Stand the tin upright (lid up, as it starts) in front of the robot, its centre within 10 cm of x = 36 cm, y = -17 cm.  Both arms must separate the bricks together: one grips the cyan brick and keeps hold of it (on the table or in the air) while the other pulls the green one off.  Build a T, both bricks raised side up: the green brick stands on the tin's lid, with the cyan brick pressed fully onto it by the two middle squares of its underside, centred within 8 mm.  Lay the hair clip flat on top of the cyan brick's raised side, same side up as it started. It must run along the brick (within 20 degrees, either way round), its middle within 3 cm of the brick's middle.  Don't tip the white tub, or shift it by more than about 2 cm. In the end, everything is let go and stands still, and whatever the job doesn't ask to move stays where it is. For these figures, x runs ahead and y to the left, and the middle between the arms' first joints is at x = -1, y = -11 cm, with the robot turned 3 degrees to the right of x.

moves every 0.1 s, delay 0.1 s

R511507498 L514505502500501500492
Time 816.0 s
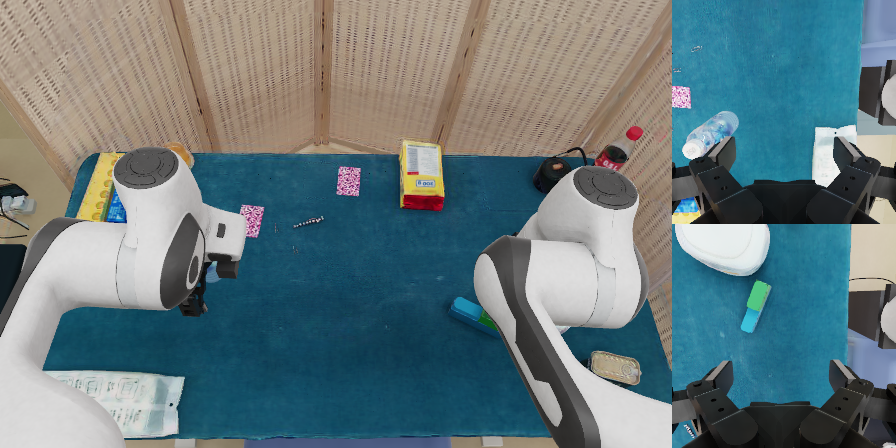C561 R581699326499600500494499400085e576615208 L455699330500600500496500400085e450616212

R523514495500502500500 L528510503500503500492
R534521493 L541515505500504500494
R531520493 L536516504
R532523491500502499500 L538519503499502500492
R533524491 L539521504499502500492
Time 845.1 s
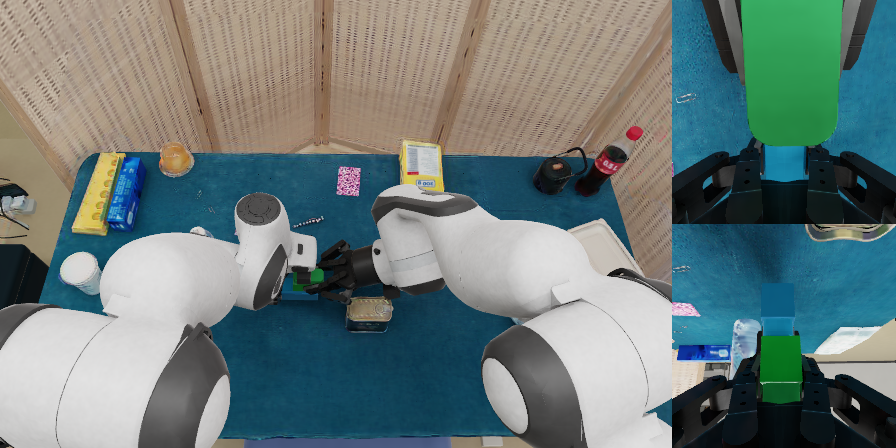C561 R497740349415553498502499400029e569615278 L479754350501600500499500400029e458610271

R550496484501501496490
R545495482500500497490
R546496481
R547499482
R539500484
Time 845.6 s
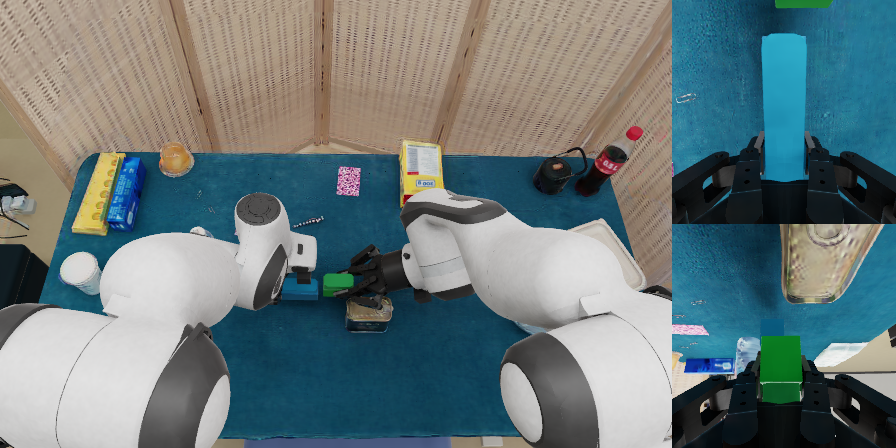C561 R513741347418558499501499400029e572613274 L479754350501600500499500400029e458610271

R540503485
R541506485
R532504487
R523507489
R513509491502499502490
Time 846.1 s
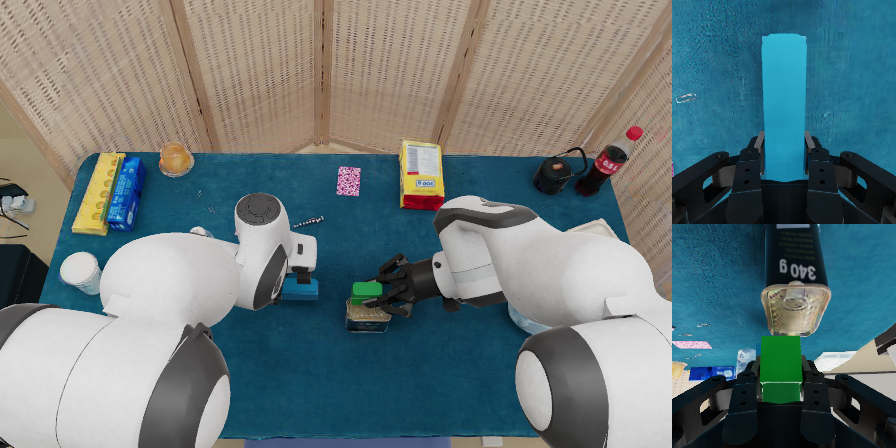C561 R527744344419558499500498400029e576613273 L479754350501600500499500400029e458610271

R506513492502498501490
R503517494
R503517496
R503517498
R503512501
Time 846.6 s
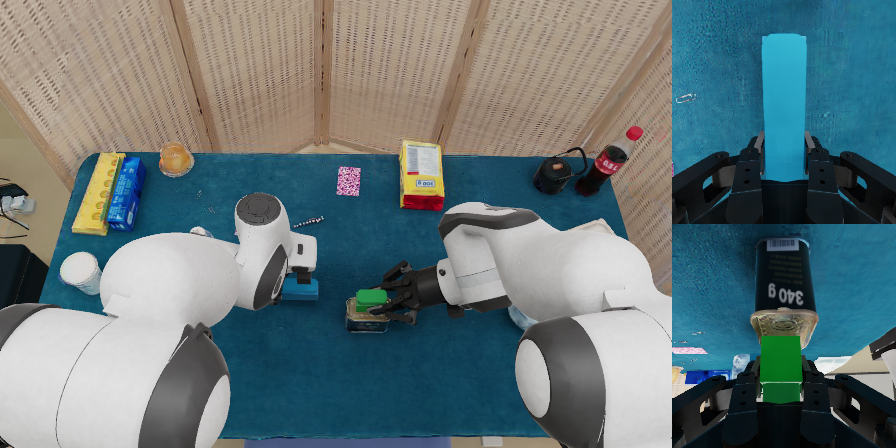C561 R529748341419558497501497400029e576613275 L479754350501600500499500400029e458610271

R503508503503501501490
R503505505503501501525 L506486501
R503503506503501501525 L512473501
R503502506503501501525 L515467502
R518490505503501501518 L524459503
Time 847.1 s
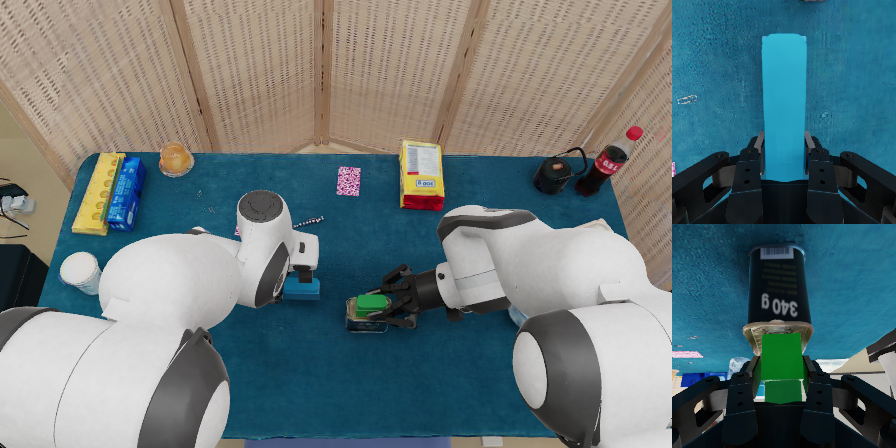C561 R529750340419558497502497400041e577614277 L481752350500600500498500400029e458610269

R534477502502501501509 L531455502
R544470500 L539462502
R548464498 L543470502
R542465496 L541480502
R538466493 L542488502
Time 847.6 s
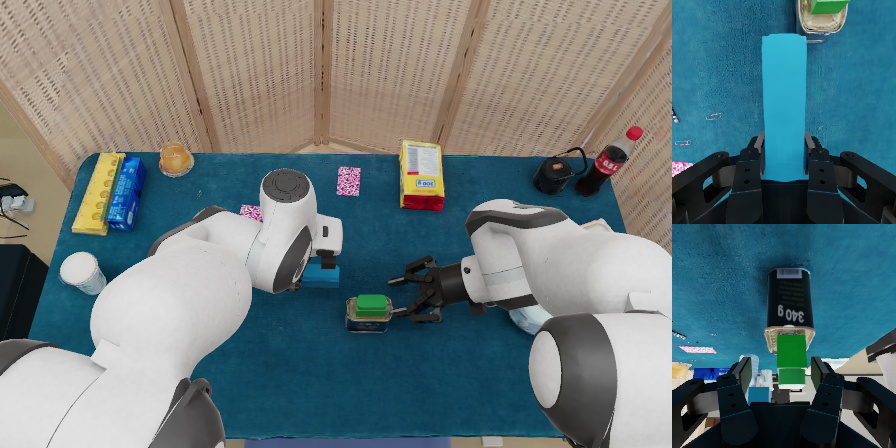C561 R541744343418558499501501400054e580613273 L492738352500600501498501400029e459608260

R534469492 L540494503
R531472492 L538497504
R523477493 L531500504
R513484493 L528502505
R504489493 L524503505
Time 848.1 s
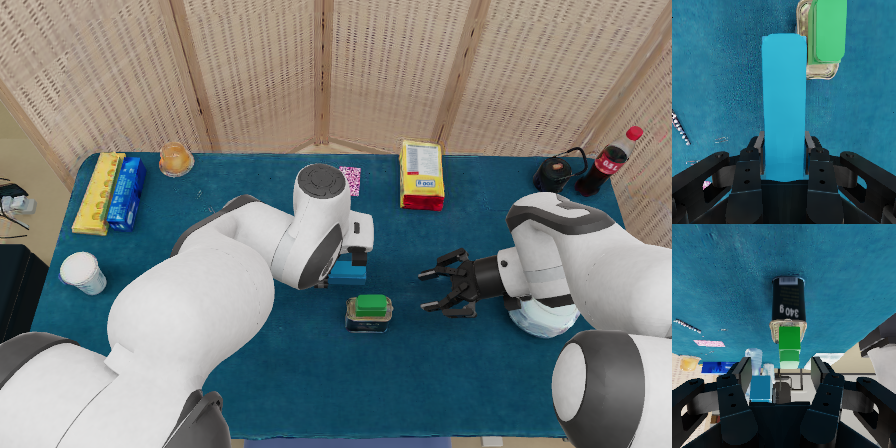C561 R554736343418558500500501400054e583610266 L504734352500600502498502400029e461608261

R499493493 L523503505
R498494493 L521503505
R498494493 L519503505
R499494493 L516503505
R499495495 L515503505
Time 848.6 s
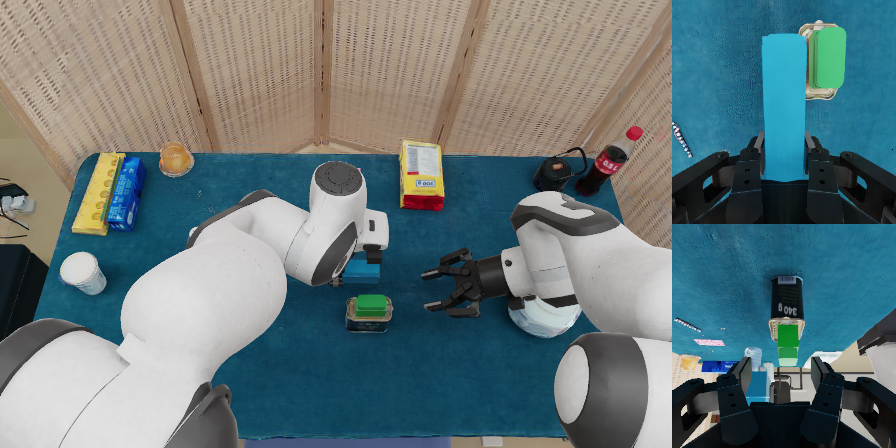C561 R555735342418557500501501400054e583610265 L511734352501600501499501400029e462609263

R500496496 L514503505
R500497498 L514503504
R500499498 L512503504
R500500498 L509504504
R500501498 L506504503
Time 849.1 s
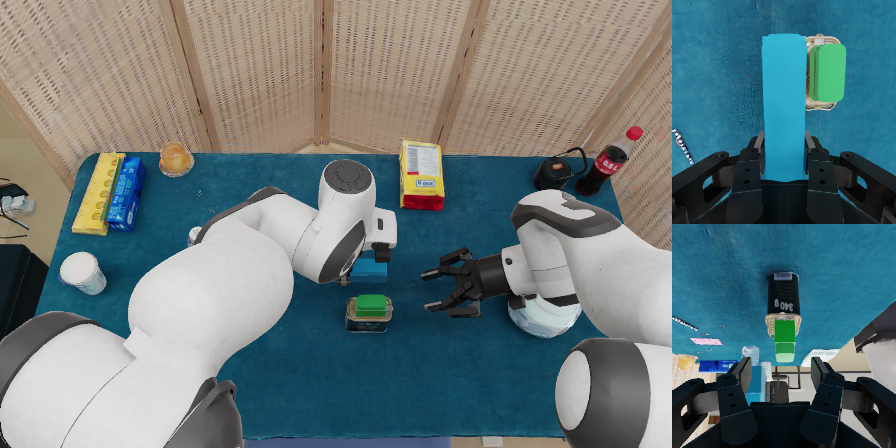C561 R555734341418557498502499400054e583610264 L514733352501600501499501400029e463609264

R500501498 L505504503
R500501498 L504504503
L504503503
L504503503
L502502503
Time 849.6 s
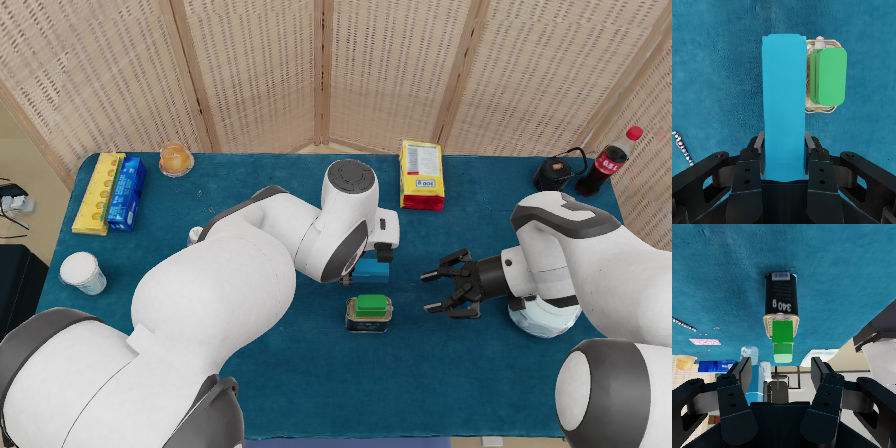C561 R554734341418557498502499400054e583610264 L515734353501600501499501400029e463609265

L500502502
L498501502
L498500501
hold
hold
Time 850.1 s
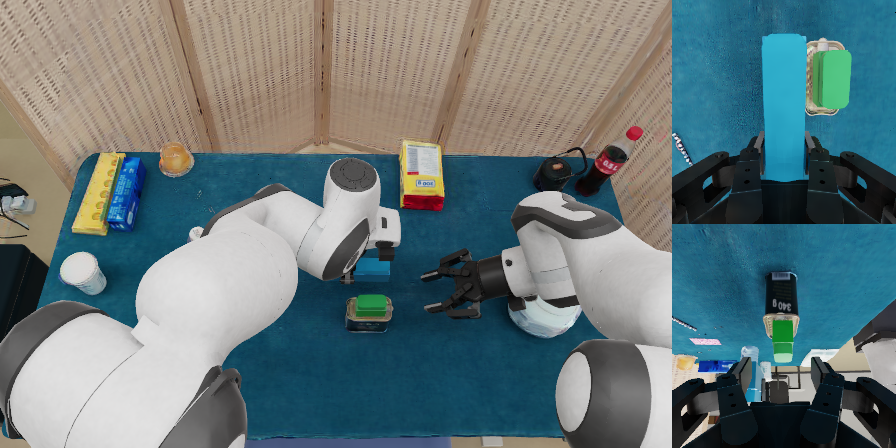C561 R554734341418557498502499400054e583610264 L515735353501600500499500400029e463610267

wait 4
L504499490
L510499481500499500490
L513499474
L514499471
L511498472
L508498475501498500490
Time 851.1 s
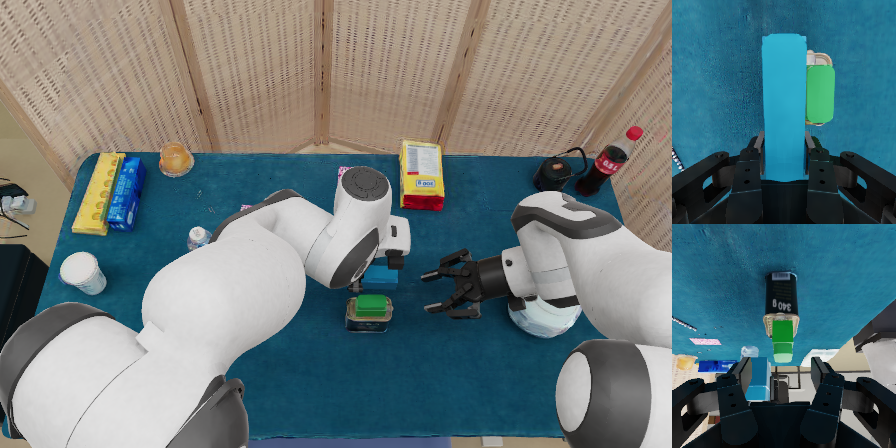C561 R554734341418557498502499400054e583610264 L520735349500600500499500400029e464609266

L505498478
L504499481500497499490
L503499483
L504499484
L503499486
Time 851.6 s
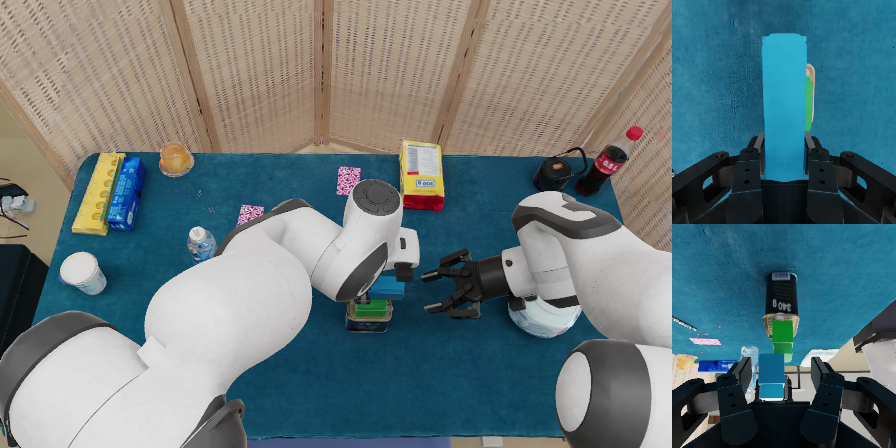C561 R554734341418557498502499400054e583610264 L522735344499600500500500400029e464609263

L502501487
L501503489
L501503491
L501502492
L502501493501498498490
